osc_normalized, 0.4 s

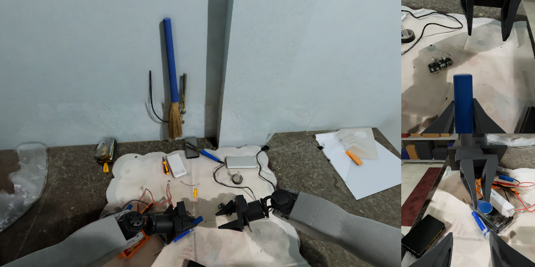R 405 -8 171, -15 93 -33, 99 16 -1, 39. L 408 84 139, 21 -85 -49, -96 -26 4, 17. Base. Camera 159 60 850, 69 0 -72, 0 -100 0

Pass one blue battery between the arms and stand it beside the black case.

[-0.002, 0.000, -0.002, 0.000, 0.000, 0.000, 0.11, -0.018, -0.112, 0.012, -0.041, -0.057, -0.086, 0.91, 0.000, 0.000, 0.000]
